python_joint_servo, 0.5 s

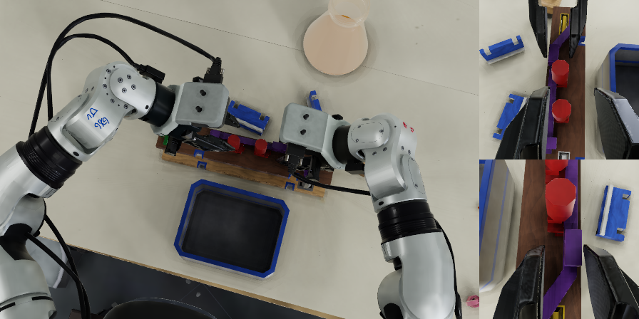R joints -76 -46 58 35 32 15 74, 341 -55 92, -2 70 -72, 100 1 -1, 24. L joints -76 50 -48 11 -39 34 -62, 328 20 153, 0 -77 -64, -100 -1 1, 28. Camera 102 -44 918, 25 6 -97, 22 -98 0
right.servo_j([-1.321, -0.800, 1.014, 0.612, 0.564, 0.255, 1.294])
right.gripper.move(0.024)
left.servo_j([-1.329, 0.868, -0.836, 0.199, -0.678, 0.595, -1.086])
left.gripper.move(0.028)

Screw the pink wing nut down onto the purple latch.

right.servo_j([-1.281, -0.895, 0.900, 0.508, 0.652, 0.245, 1.169])
